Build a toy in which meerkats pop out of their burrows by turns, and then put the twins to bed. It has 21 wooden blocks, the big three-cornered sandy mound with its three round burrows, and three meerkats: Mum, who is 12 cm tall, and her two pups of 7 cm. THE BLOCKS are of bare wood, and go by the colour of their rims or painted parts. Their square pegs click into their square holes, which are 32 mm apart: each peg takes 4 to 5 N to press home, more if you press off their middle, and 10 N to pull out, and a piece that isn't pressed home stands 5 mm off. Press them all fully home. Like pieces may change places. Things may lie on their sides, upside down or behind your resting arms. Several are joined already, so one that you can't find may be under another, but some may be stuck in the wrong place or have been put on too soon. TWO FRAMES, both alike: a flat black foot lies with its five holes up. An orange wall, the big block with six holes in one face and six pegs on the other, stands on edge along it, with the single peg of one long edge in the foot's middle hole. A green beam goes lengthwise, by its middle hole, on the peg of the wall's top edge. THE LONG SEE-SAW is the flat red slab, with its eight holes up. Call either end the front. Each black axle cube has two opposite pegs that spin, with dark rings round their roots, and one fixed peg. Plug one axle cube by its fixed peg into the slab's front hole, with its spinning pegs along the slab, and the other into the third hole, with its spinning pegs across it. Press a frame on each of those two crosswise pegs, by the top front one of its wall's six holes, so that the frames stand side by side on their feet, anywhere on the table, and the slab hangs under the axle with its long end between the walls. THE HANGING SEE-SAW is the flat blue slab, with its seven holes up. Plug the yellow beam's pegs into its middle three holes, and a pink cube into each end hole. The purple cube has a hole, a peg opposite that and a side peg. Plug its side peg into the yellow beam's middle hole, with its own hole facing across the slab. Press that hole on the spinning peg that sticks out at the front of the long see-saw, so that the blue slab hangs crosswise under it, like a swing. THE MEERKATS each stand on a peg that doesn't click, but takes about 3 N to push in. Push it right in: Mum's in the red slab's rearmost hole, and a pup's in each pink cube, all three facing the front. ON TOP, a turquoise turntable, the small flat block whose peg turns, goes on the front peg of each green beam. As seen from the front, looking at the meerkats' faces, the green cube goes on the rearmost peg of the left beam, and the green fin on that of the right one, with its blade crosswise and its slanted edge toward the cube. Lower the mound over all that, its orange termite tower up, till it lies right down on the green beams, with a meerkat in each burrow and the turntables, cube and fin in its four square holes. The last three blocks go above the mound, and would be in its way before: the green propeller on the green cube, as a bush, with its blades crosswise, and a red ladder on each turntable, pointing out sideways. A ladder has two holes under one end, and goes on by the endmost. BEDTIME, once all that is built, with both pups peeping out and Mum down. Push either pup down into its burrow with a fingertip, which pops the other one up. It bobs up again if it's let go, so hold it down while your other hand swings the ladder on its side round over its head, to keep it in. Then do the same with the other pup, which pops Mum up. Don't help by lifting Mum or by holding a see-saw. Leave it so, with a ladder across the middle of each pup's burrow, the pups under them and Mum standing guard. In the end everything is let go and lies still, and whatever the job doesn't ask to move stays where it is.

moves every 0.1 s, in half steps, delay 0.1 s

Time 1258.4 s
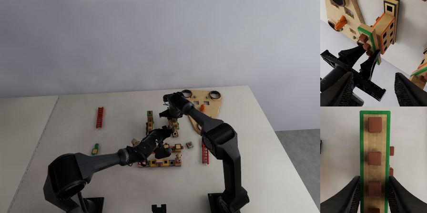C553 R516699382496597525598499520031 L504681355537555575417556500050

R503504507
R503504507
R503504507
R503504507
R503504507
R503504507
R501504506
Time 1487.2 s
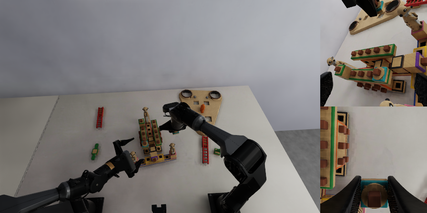C553 R516684355493597525596500527030 L473677327558542570538561431099

R445502480497506498490 L505526479514500505500
R452504481498506499490 L498514489514500505500
R455504480500506497490 L496510492512500504500
R454506479 L495512489513502507500
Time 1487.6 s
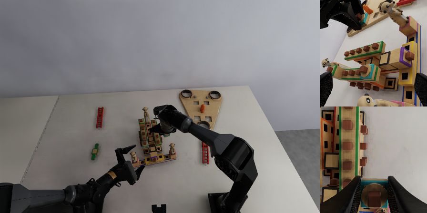C553 R504686352495597525597500523030 L474683321559539571534567434099

R458506480501504498490 L496510492511502505500
R467502484 L496508495509500504500
R477500488 L497504498508500503500
R485502494
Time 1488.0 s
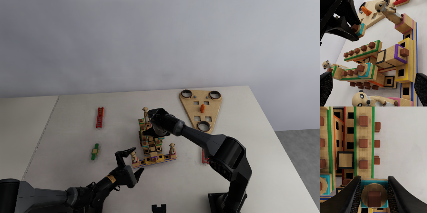C553 R498688349496597525598499521030 L474685319559537571531571437099

R491508496 L498502503
R492510497 L499502504
R492514497
R492516494
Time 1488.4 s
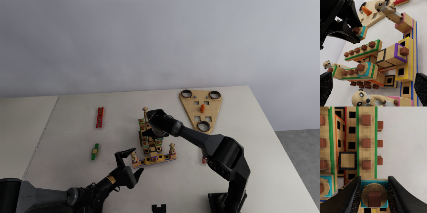C553 R497689349496597525598499520030 L473685319559537572531572437099

R494514495
R494508495
R492502497
R494498498
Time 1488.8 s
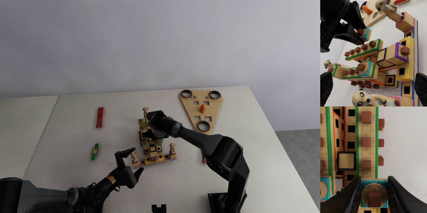C553 R497692349496597525598499520030 L473685319559537572531572438099

R494498498
R492498497
R495498496
R495498496
R494496498
R494496498
R495496496
R494496498
R494496498
R494496498
R492500494
R489506492
R488510489
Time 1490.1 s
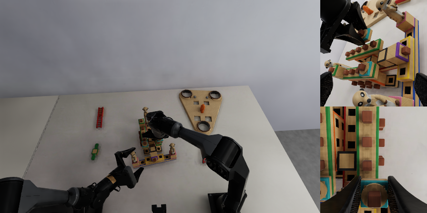C553 R496692349496597525598498520030 L473685319559536572531572438099

R488512489
R491508491
R494504495
R495502496
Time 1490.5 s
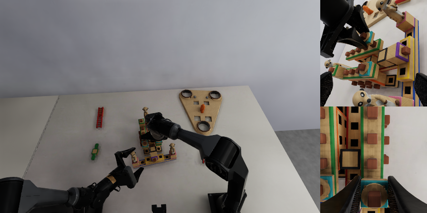C553 R495693348496597525598499520030 L473685319559536572531572438099

R497500498
R497500498
R497500498
R497500498
R497500498
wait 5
R500502500497502500490
R500506497
R500508497
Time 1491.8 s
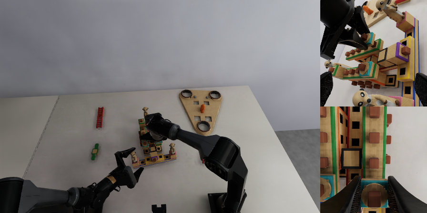C553 R495694347496597525598498521030 L473685319559536572531572438099

R500510497496500499490
R498510499
R498512499
R498508496
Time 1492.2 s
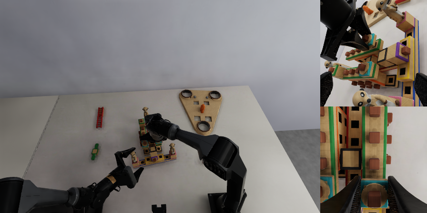C553 R494695347497597525598498520030 L473685319559536572531572438099

R498506496
R500504497
R500504497
R500504497
R500504497
R500504497
R500502497
R498502496
R498502496
R498502496
R500502497
R500502497
R502512494496502499490
R507522493491502499490
R511530488488502496490
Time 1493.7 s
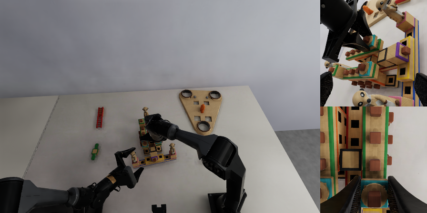C553 R494696347497597524598498520030 L473685319559536572531572438099

R513538482487502493490
R514540481487502491490
R517540480487502491490
R517540480487502491490
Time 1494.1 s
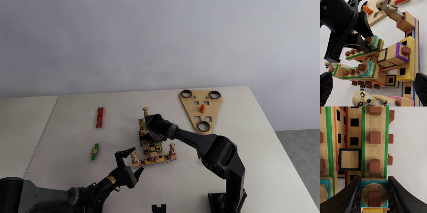C553 R494697347497597522598499520030 L473685319559536572531572438099

R515538479489502492490
R508520489495500494490
R502504501501498498490
R504506501
R504508498
R504508498
R504508498
R504508498
R504508498
R504508498
R503506500
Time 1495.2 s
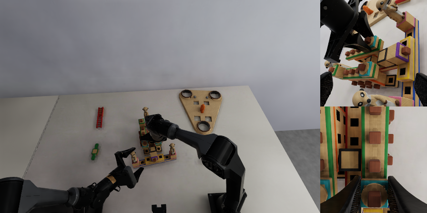C553 R494697347497597522598499520030 L473685319559536572531572438099

R503506500
R503506500
R503506500
R503506500
R501504498
R501504498
R501504498
R503504500
R503504500
R505508494
R507510490502502497490
R513524482497502493490
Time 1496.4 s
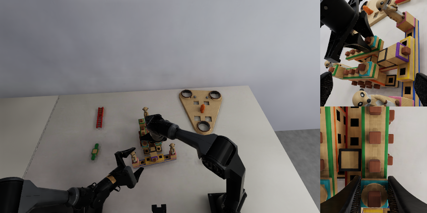C553 R494697347496597523598499520030 L473685319559536572531572438099

R518536476491504491490
R519538474488504489490
R521540471487504488490
R520538472487504488490
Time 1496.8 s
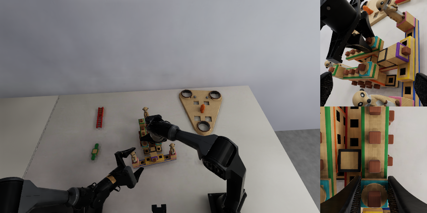C553 R494698347496597524598499520030 L473685319559536572531572438099

R519538474487504488490
R508514489496502495490
R496490505504500501490
R498494503
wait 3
R501500498500500500521
R501500498500500500521
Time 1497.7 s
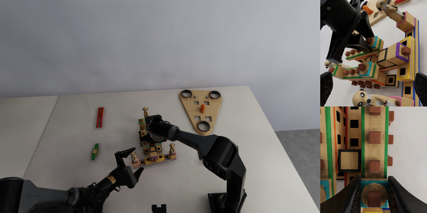C553 R494698347496597525598499520032 L473685319559536572531572438099

R501500498500500500516
R496488502
R491480506504500505500
R491478506504500505500
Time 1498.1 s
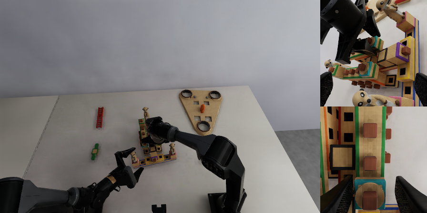C553 R496701346499597523598496520050 L473685319559536572531572438099

R491478506504500505500
R491478506504500505500
R491478506504500505500
R491478506504500505500
R491480506504500505500
R494482505
R496486502
R499486502
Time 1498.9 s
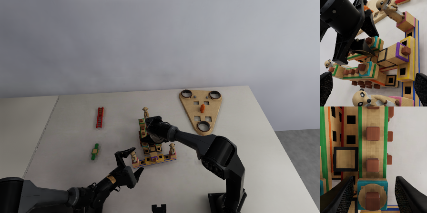C553 R495700347498597524598497520050 L473685319559536572531572438099

R499488502
R499488502
R499488502
R499488502
R499488502
R499490502
R499494502
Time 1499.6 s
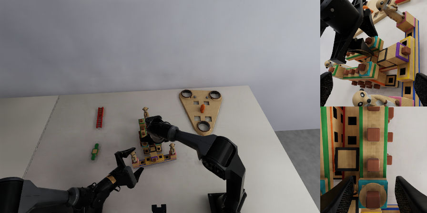C553 R495699347497597524598498520050 L473685319559536572531572438099

hold
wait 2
R498482499502500501500
R498466496505500504500
R499448492505500506500
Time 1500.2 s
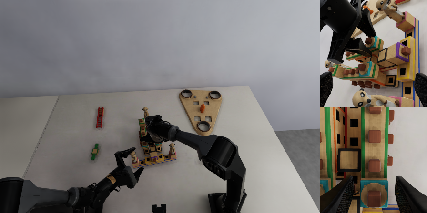C553 R495698347497597525598498520050 L473685319559536572531572438099

R502436487505502506500
R492418497508506516500
R484406506509512526500
R474398519509516536500
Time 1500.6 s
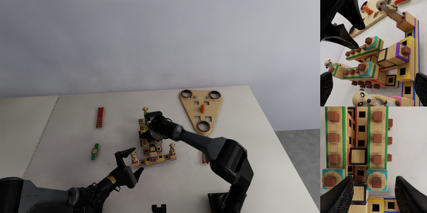C553 R493686346490595530598504520050 L473685319559536572531572438099

R470394525507520542500
R472392529506520543500
R474390533507520545500
R477384532508520547500
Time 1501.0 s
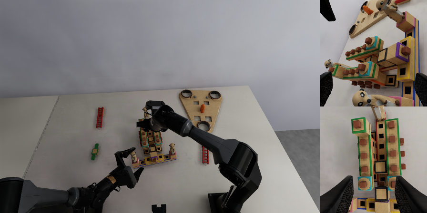C553 R489670349475590535597522512050 L473685319559536572531572438099

R479378532509518549500
R484374526511516550500
R489372519511512550500
R494388495509502549500
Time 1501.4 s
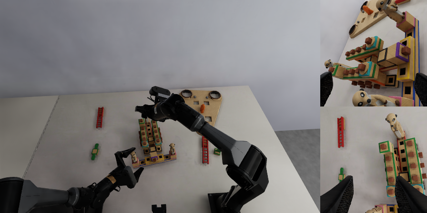C553 R486648354456578544588547505050 L473685319559536572531572438099

R496402478509492549500
R502440452512482545500
R510474438514476539500
R521508436515480533500
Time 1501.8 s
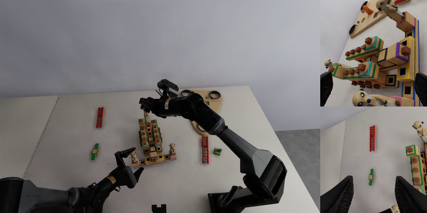C553 R487634349436562545573567513050 L473685319559536572531572438099

R529524442516486529500
R522518466512494521500
R531524478513502517500
R543532482513508517500
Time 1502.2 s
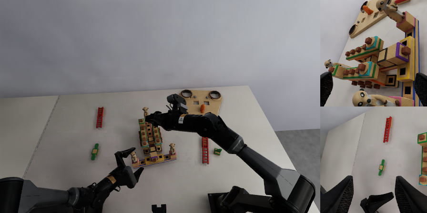C553 R491637338424551541563575523050 L473685319559536572531572438099

R543534484511508515500
R547538489512512511500
R553544494513516509500
R561552494511520508500
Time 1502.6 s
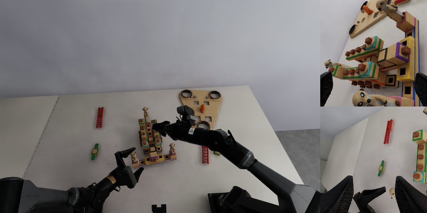C553 R498644333422542546558577527050 L473685319559536572531572438099

R543536502508516506500
R544538504506516502500
R553544506507518500500
R562558503507522497500
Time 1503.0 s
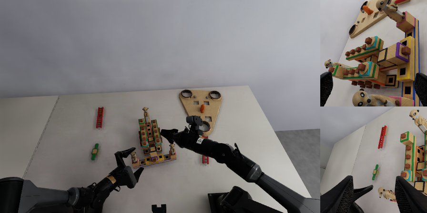C553 R504650331424538552557578526050 L473685319559536572531572438099

R546544504506518499500
R547546507504518498500
R553552509504520495500
R561564507501522491500
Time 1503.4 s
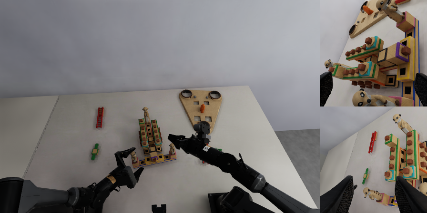C553 R513659330430537560561576524050 L473685319559536572531572438099

R549548508502518494500
R548550512500518490500
R553556516499522487500
R562570517497524483500
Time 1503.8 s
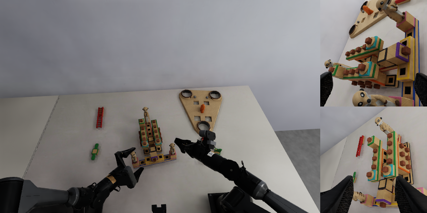C553 R520668330437540566566573519050 L473685319559536572531572438099

R547552514499520487500
R549550518499520484500
R554556521497522480500
R560566523495524477500
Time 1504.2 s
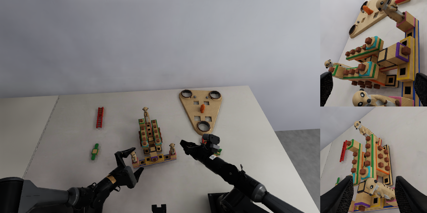C553 R526675332445544571571569512050 L473685319559536572531572438099

R566572525493526473500
R570576526489526470500
R558562522491522474500
R562562517490522473500
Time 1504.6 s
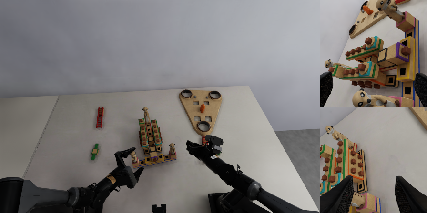C553 R536686336461553575581559500050 L473685319559536572531572438099

R567564516489522470500
R561556512491520474500
R566556508491520471500
R571558507492520467500
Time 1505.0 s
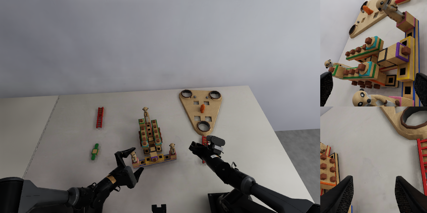C553 R544694338476561576587547490050 L473685319559536572531572438099

R564550504494518471500
R570550501492518470500
R577552499490518466500
R563540498493514473500
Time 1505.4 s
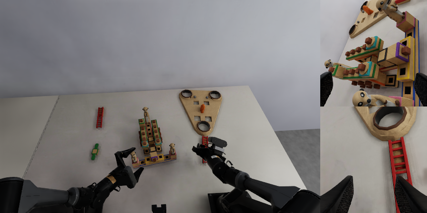C553 R553702339492567574592533480050 L473685319559537572531572438099

R563536494494512471500
R563534491494512471500
R560532492493512473500
R554526490493510475500
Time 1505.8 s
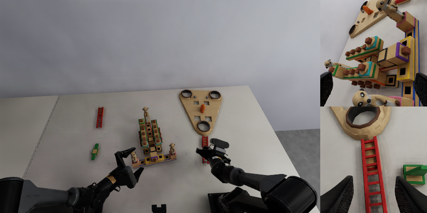C553 R561708339506570571595519473050 L473685319559537572531572438099

R549522491495508477500
R545520488495506479500
R540518489496506482500
R533514492496506485500
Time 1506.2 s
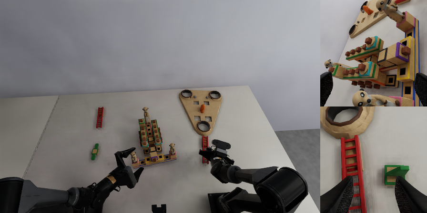C553 R567711338515571569595509470050 L473685319559537572531572438099

R531512491498506486500
R531510491497506488500
R533512489497506488500
R530512489495506487500
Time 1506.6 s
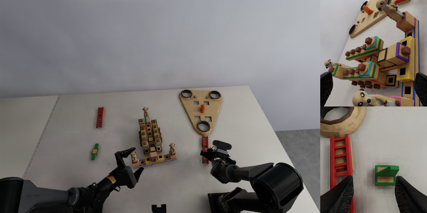C553 R570712337520571568595504469050 L473685319559537572531572438099

R526510491497504488500
R520506492499504492500
R517504493499504494500
R515504493499502494500
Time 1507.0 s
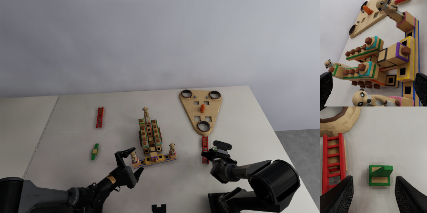C553 R572713337522571567595500468050 L473685319559537572531572438099

R515506493499502494500
R515504493499502494500
R515504493499504494500
R515504493498504496500
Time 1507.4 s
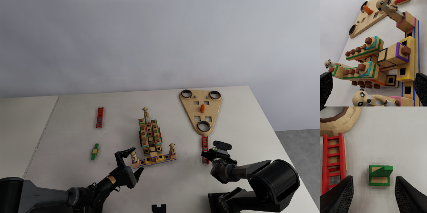C553 R572713337522571567595500469050 L473685319559537572531572438099

R515504493498504496500
R515506493498504496500
R513506492
R513504492
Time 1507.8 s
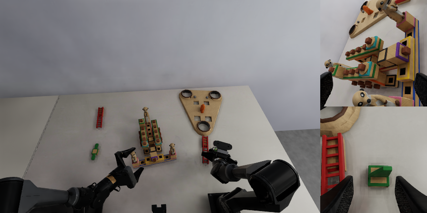C553 R572713337523570567595500468050 L473685319559537572531572438099

R513504492
R513506492
R512506494
R514506491
R518506488
R518506488
R514506491
R513510499
R515518506
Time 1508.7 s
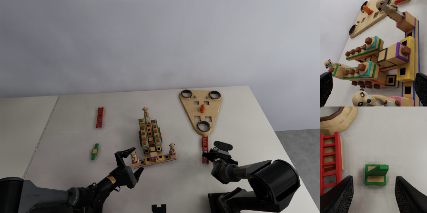C553 R573713336523571567595499468050 L473685319559537572531572438099

R518526513
R517526517500500497500
R513522519
R509512514
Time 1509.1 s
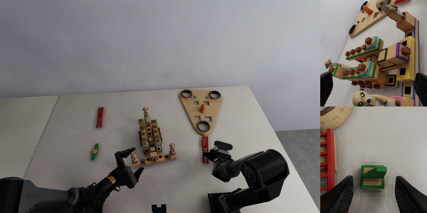C553 R574717338523572565595499468050 L473685319559537572531572438099

R508510513
R511510513
R512512514
R510508510
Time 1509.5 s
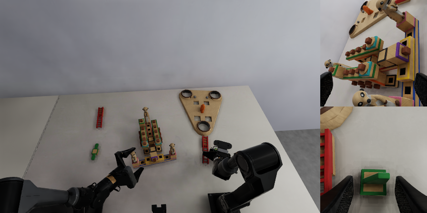C553 R575719340523572566595498469050 L473685319559537572531572438099

R510510510
R510510510
R509508509
R508504506
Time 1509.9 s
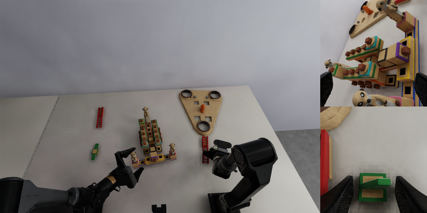C553 R575721341523572566595498469050 L473685319559537572531572438099

R508502503
R507502500
R507502500
R507500500
R507502500
R507502500
R507500500
R507500500
R507502500
R507502500
R507500500
R506498505
R506496509
R507496507
